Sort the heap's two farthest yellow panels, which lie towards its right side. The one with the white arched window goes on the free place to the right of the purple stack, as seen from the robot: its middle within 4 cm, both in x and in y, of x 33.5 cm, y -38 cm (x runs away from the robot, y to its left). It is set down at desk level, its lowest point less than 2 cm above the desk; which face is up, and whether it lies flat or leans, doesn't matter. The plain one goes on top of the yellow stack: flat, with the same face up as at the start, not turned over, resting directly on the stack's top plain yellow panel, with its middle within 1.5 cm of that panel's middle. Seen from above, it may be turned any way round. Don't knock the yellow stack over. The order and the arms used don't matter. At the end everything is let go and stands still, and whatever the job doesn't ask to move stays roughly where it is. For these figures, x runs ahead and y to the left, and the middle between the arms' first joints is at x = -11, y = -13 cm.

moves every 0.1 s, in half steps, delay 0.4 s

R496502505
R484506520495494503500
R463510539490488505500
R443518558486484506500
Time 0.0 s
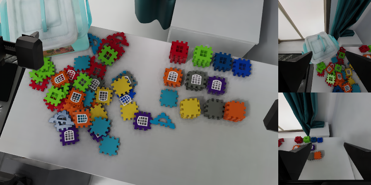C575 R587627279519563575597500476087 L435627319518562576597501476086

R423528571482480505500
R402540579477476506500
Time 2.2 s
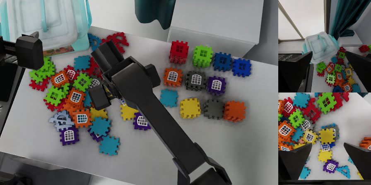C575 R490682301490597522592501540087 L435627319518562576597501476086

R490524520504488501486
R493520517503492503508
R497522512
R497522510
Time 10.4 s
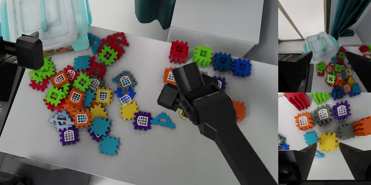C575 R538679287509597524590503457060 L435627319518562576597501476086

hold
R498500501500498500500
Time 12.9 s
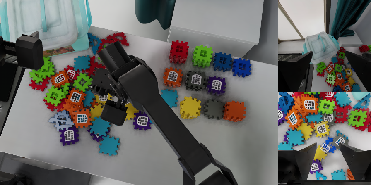C575 R486683298474595514532495595060 L435627319518562576597501476086

R494502500
hold
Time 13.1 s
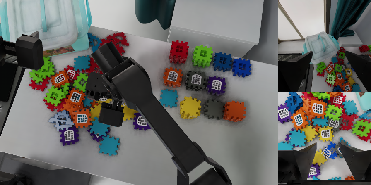C575 R481684297471595512519493598060 L435627319518562576597501476086

hold
hold
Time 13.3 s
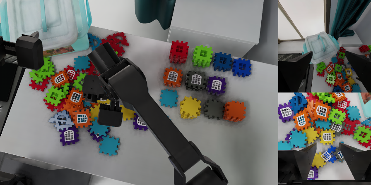C575 R479685297470595511512492599060 L435627319518562576597501476086

hold
hold
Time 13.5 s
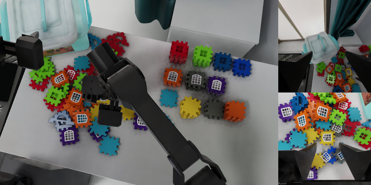C575 R479685297470595511511492599060 L435627319518562576597501476086

R495510503
R488522505502498499500
R488522507
R491520504
R495522503
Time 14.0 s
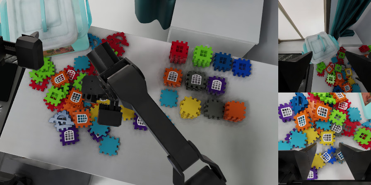C575 R479685297470595511511492599060 L435627319518562576597501476086

R499522502
R500520500
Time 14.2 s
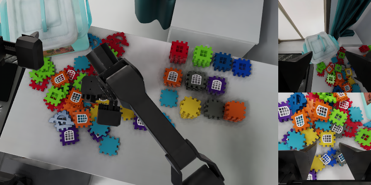C575 R477687297470595511510491599060 L435627319518562576597501476086

R500514500
R500510500
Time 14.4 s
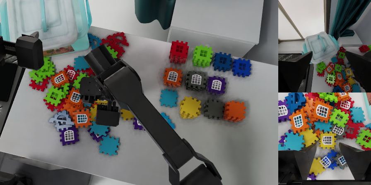C575 R477689298470595512510491599060 L435627319518562576597501476086

R500506500
R501504498
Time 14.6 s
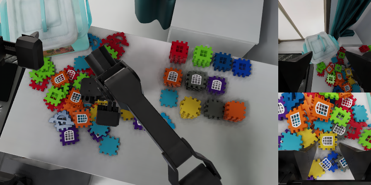C575 R476691298470595512510491599060 L435627319518562576597501476086

R501502498500500500460
R502500501500500500460
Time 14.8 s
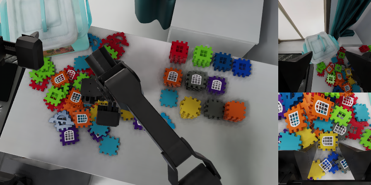C575 R476692298470595512510491599060 L435627319518562576597501476086

R502500501500500500460
R500500500500500500462
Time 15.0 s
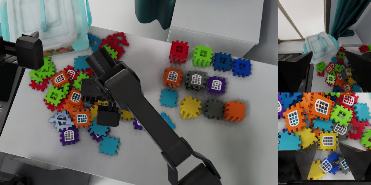C575 R476693298470595512510491599060 L435627319518562576597501476086

R500502500500500500462
R500500500500500500462
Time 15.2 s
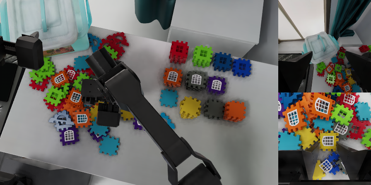C575 R477693298470595512510491599042 L435627319518562576597501476086

R504498499
R507494498
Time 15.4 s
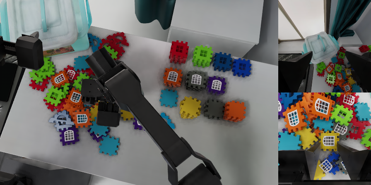C575 R477693298470595512510491599039 L435627319518562576597501476086

R509486496
R509476496
R509468498
R507470496500500500464
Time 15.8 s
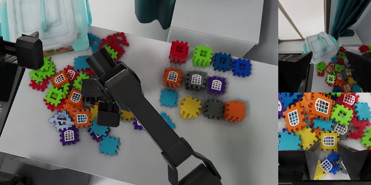C575 R477693298470595512510491599039 L435627319518562576597501476086

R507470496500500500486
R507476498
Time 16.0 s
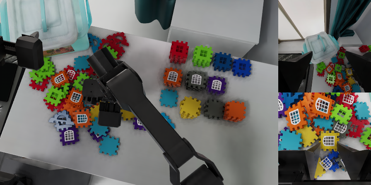C575 R478691297470595512510491599037 L435627319518562576597501476086

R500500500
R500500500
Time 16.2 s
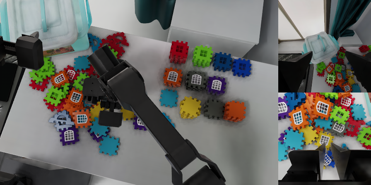C575 R479688297470595512510491599007 L435627319518562576597501476086

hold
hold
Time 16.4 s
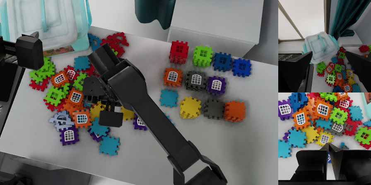C575 R479685297471595512510491599000 L435627319518562576597501476086

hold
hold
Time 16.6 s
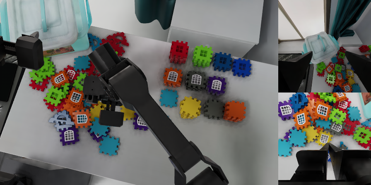C575 R480685297470595512510491599000 L435627319518562576597501476086

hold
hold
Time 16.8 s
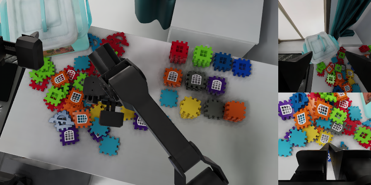C575 R480685296471595512510491599000 L435627319518562576597501476086

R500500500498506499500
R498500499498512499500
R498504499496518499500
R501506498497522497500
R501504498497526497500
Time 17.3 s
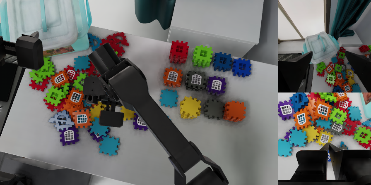C575 R480685296470595512510491599000 L435627319518562576597501476086

R499506496495532496500
R497504497495536496500
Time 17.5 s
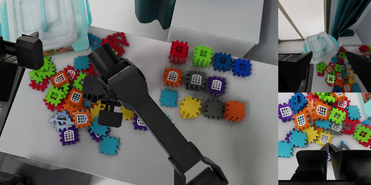C575 R479685296471595512515492599000 L435627319518562576597501476086

R497506495496540499500
R497504497498542499500
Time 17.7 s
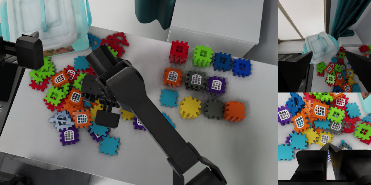C575 R479685296473595513522493597000 L435627319518562576597501476086

R499506498496544499500
R499504498498548499500
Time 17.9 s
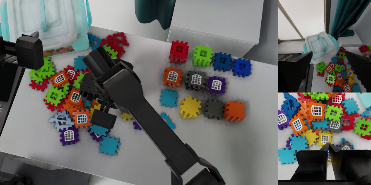C575 R479685296476596515533494594000 L435627319518562576597501476086

R499504496500550500500
R497504495500550500500
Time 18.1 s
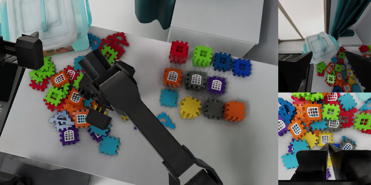C575 R479686295479596517546494589000 L435627319518562576597501476086

R497502495502550501500
R497502495504552501500
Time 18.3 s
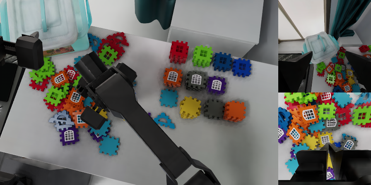C575 R478686295483597519559495580000 L435627319518562576597501476086

R499504496503552503500
R499502498505550504500
